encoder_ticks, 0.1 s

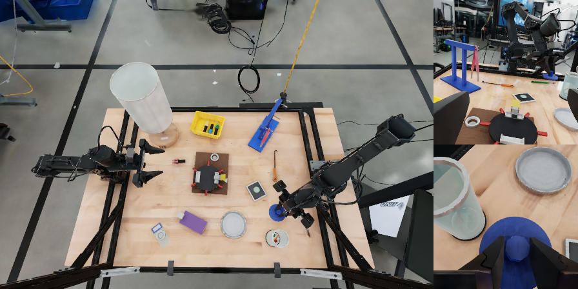R joints 35 60 29 -18 0 1, -159 -226 107, -36 53 -77, 82 57 1, 19. L joints 0 3 2 2 -4 -6, 6 221 209, 5 -100 2, -99 -5 12, 80. Camera -253 6 932, 41 1 -91, 1 -100 -1
2451,2726,2373,1842,2045,2056,19,2047,2078,2066,2068,2000,1981,80

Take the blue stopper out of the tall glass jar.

2426,2810,2330,1970,2046,2055,5,2047,2078,2066,2068,2000,1981,80
